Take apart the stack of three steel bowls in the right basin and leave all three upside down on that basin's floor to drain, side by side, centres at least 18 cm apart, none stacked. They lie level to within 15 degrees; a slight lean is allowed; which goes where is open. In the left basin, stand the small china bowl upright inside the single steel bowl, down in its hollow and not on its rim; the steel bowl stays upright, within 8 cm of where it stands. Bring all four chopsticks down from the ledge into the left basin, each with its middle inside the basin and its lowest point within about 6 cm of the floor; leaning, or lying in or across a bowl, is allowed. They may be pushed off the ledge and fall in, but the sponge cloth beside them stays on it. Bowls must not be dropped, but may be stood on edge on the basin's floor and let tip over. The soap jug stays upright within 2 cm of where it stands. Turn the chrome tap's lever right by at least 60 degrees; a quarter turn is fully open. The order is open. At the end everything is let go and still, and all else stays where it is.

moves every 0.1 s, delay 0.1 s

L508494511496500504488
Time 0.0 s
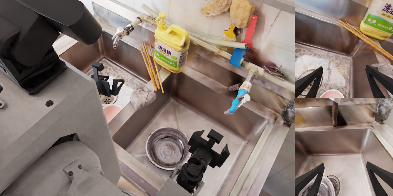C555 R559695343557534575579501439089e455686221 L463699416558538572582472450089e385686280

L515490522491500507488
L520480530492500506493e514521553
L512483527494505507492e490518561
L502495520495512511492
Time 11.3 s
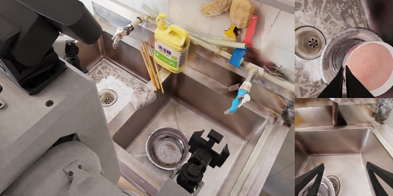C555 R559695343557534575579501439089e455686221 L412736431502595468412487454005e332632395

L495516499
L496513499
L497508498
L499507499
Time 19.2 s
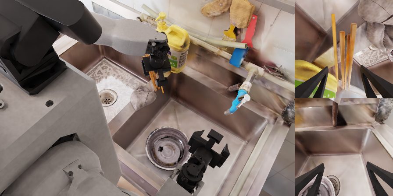C555 R559695343557534575579501439089e455686221 L505695420495598521402500479066e402625422

L502511502
L502509501
L501507500
L500507499
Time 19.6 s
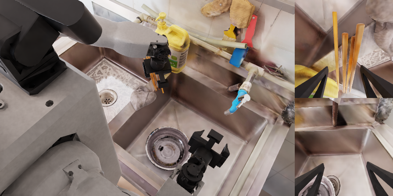C555 R559695343557534575579501439089e455686221 L506699421495598521402500478066e403627422

L499509499
L499510499
L499508499
L500504498
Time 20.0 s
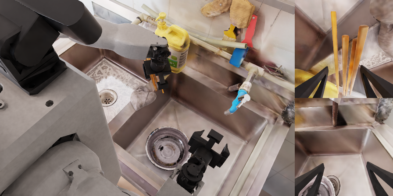C555 R559695343557534575579501439089e455686221 L506702421495598521402500478066e403628421

L500502499
L500502499
L500502499
hold
L500502499
hold
L500501499
L500501499
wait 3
L500501499500500500460
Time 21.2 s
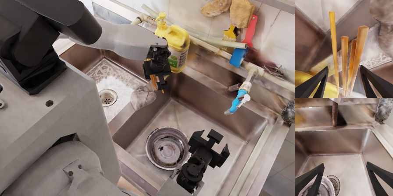C555 R559695343557534575579501439089e455686221 L506702421495598521402500479066e403629421

L500501499500500500460
L498498498499500501460
L499496499499500500468
L499496500499499500479
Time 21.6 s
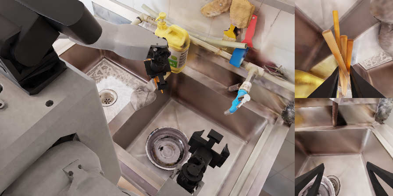C555 R559695343557534575579501439089e455686221 L507702421495598522402500480021e403629421

L499496501499499500479
L499497500499499500479
L497488500
L496478501
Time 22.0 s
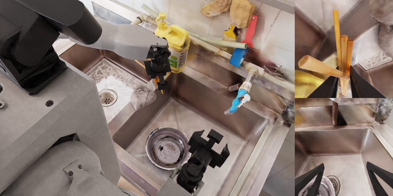C555 R559695343557534575579501439089e455686221 L507702420496598521402500480021e403628421

L491466504
L488457510
L492467511
L497483508
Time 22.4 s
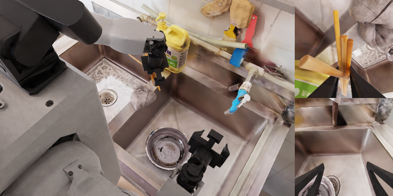C555 R559695343557534575579501439089e455686221 L503692420495598519402499480021e400625423

L499494504
L498498501
L499497501
L500497501
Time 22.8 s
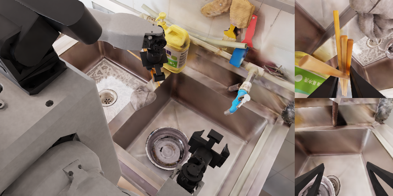C555 R559695343557534575579501439089e455686221 L503690421495598520402500479021e398623423

L500497501
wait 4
L485499501
L470499501
L460499503
